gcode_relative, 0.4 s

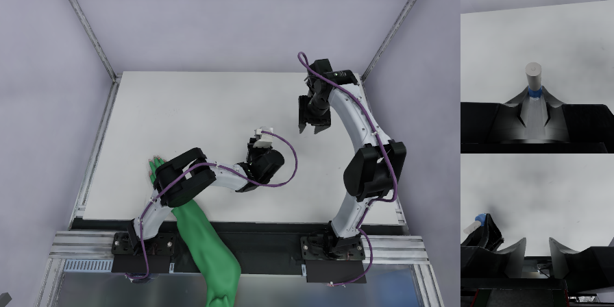R 355 -233 175, 26 1 -96, -5 -100 -2, 47. L 357 -62 67, 97 3 -22, 1 -100 -8, 21. Camera -176 12 933, 49 2 -87, 2 -100 -1

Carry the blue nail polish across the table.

T1 G91 G1 X0.0 Y0.0 Z0.0 A-0.1 B0.2 C0.0 S47.4
T2 G91 G1 X-27.8 Y-31.4 Z-4.1 A-0.1 B0.1 C-6.2 S0.0
